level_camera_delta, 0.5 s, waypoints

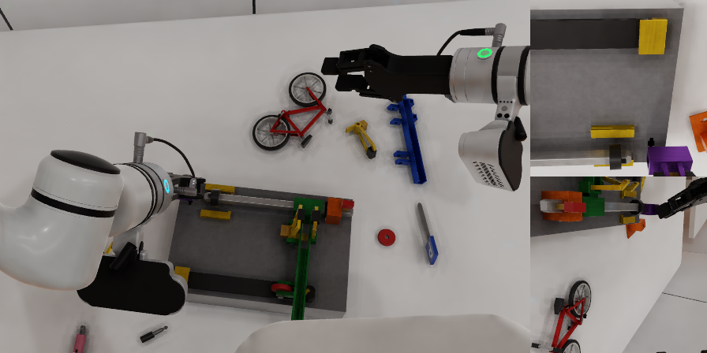R 89 570 400, -81 48 34, -51 -86 0, 32. L -110 657 302, 7 88 47, -99 1 13, 17. Camera 753, 0 91 43, 100 0 0

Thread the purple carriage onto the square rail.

R500500500500500500501 L509504495501499499483
